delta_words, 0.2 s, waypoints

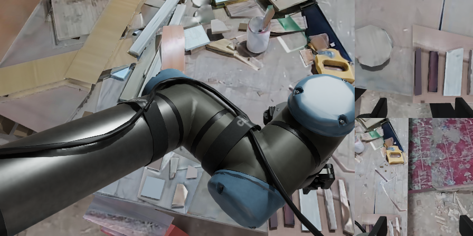R 383 337 205, 10 88 46, 97 2 -24, 88. L 121 630 183, 0 100 0, 100 0 -7, 84. Camera 767, -11 86 49, 99 13 0

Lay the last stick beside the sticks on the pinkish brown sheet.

R open 1 L up 2 away 1 tipaway 1 open 3
